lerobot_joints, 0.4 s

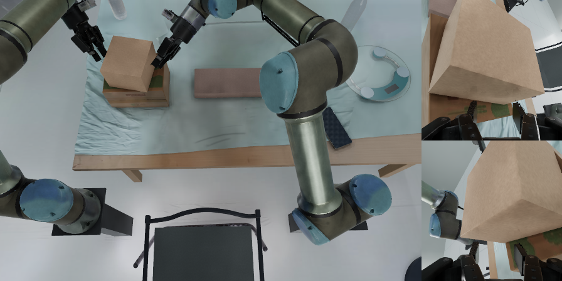R joints 115 -46 62 -75 -32 127, 466 167 197, -60 65 -47, 54 -10 -83, 49. L joints 81 -65 81 -73 -121 -87, 507 371 197, -55 -43 -71, -83 16 54, 50. Camera -157 -16 993, 39 1 -92, -1 -100 -1
{"right_j1.pos": 114.9, "right_j2.pos": -46.3, "right_j3.pos": 61.6, "right_j4.pos": -75.3, "right_j5.pos": -32.4, "right_j6.pos": 126.9, "right_grip.pos": 56, "left_j1.pos": 81.3, "left_j2.pos": -64.8, "left_j3.pos": 80.6, "left_j4.pos": -72.8, "left_j5.pos": -120.6, "left_j6.pos": -87.2, "left_grip.pos": 57}

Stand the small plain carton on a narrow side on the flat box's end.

{"right_j1.pos": 115.2, "right_j2.pos": -45.4, "right_j3.pos": 61.9, "right_j4.pos": -77.0, "right_j5.pos": -32.2, "right_j6.pos": 127.4, "right_grip.pos": 57, "left_j1.pos": 80.9, "left_j2.pos": -64.3, "left_j3.pos": 81.9, "left_j4.pos": -74.5, "left_j5.pos": -120.9, "left_j6.pos": -87.6, "left_grip.pos": 58}
